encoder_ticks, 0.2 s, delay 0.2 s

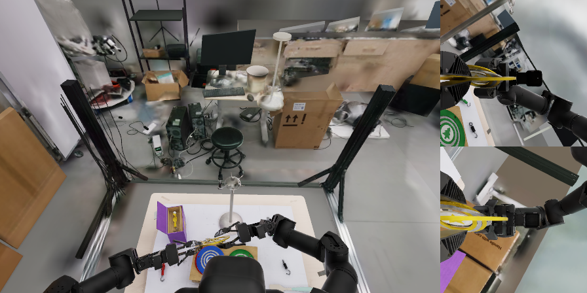R joints -63 -40 96 -83 -40 -51 42, 331 47 265, -32 95 -1, 82 28 50, 33. L joints -12 82 -53 -113 20 -47 -7, 310 123 264, 31 -95 0, -83 -27 -50, 4. Camera -75 20 1256, 71 2 -71, 2 -100 -1
1333,1589,3135,1098,1594,1462,2524,33,1912,2978,1440,760,2276,1515,1971,4

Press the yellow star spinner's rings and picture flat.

1338,1579,3133,1107,1581,1448,2533,6,1912,2978,1440,759,2275,1515,1971,0
